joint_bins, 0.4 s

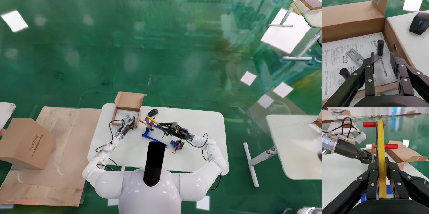R joints 74 -52 -60 38 -15 -69 -33, 492 -18 238, 42 90 -10, 91 -42 0, 12. L joints -55 56 38 -59 60 8 -11, 614 229 56, 84 -28 -47, -32 -95 0, 30. Camera -116 -36 1495, 52 0 -85, 3 -100 1

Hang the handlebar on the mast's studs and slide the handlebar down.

128 128 128 128 128 128 128 9 120 154 94 167 128 152 165 84
